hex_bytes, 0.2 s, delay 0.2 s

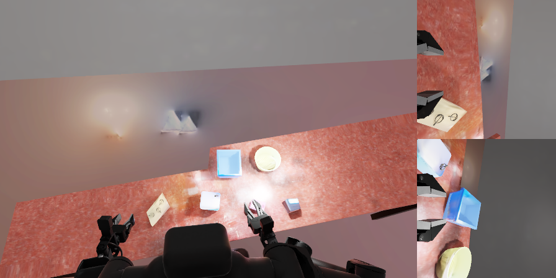R 179 1176 245, -33 31 89, 94 0 35, 33. L -373 1209 196, 10 63 77, 99 -12 -2, 53. Camera 1344, 0 90 43, 100 0 0

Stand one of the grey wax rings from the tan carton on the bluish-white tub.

800800800800800800AE97F284D81585576E64CADA
